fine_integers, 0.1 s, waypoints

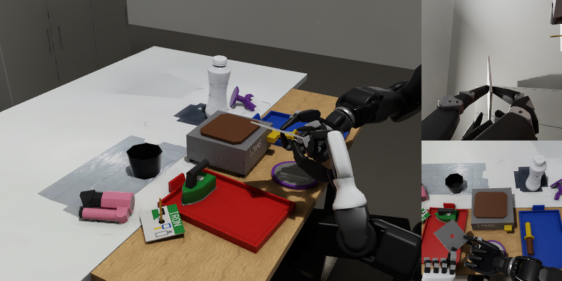R 357 114 149, 44 81 38, 4 41 -91, 1, tips 20 80 202, 16 106 199, 3 68 134, -20 76 137, -43 84 138. L 313 142 163, 96 -26 9, -18 -38 91, 19, tips 7 93 183, 10 134 180, 20 97 133, 42 104 129, 65 111 125. Camera 57 906 578, 45 -76 -48, -86 -51 1
35724,11403,14851,-11234,3807,-2962,66,2034,7957,20239,1622,10569,19887,335,6844,13436,-2024,7620,13673,-4303,8445,13796,31345,14193,16264,14912,7048,13707,1925,666,9293,18309,954,13407,18034,1958,9673,13261,4184,10362,12884,6463,11086,12542

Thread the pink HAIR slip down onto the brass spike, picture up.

35751,11355,14671,-11223,3838,-2979,0,2040,7893,20252,1622,10623,19909,336,6844,13435,-2024,7620,13673,-4303,8445,13796,31899,14038,16194,14999,6948,13777,1498,676,9373,18285,951,13304,18008,1958,9673,13261,4184,10362,12884,6463,11086,12541
